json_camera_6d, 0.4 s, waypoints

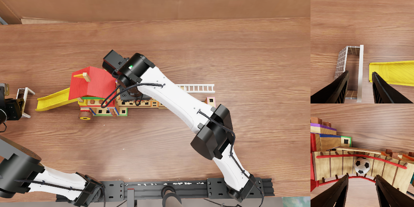R -68 -30 782, -5 20 98, 99 -9 7, 40. L -525 -8 826, 1 -44 90, 100 -2 -2, 37. Camera 872, -1 -34 -94
{"right": {"position": [-0.068, -0.030, 0.782], "rotation": [-0.103, -0.976, 0.193, 0.993, -0.091, 0.072], "gripper": 0.040}, "left": {"position": [-0.525, -0.008, 0.826], "rotation": [-0.023, -0.900, -0.435, 1.000, -0.016, -0.020], "gripper": 0.037}}

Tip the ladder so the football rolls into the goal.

{"right": {"position": [-0.067, -0.037, 0.761], "rotation": [-0.117, -0.984, 0.137, 0.991, -0.106, 0.088], "gripper": 0.040}, "left": {"position": [-0.525, -0.009, 0.826], "rotation": [-0.022, -0.900, -0.436, 1.000, -0.015, -0.021], "gripper": 0.037}}
